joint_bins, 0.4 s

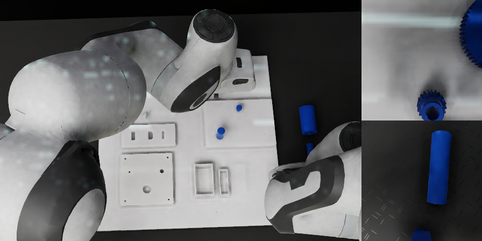R joints -10 16 0 -163 -1 180 32, 337 -308 28, 0 0 -100, 6 -100 0, 30. L joints -15 44 -18 -104 21 143 -2, 537 -97 39, -1 1 -100, 2 -100 -1, 41. Camera 147 -23 1006, 32 -2 -95, -6 -100 0

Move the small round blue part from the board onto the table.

128 128 128 128 128 128 128 97 127 129 129 129 127 129 127 135
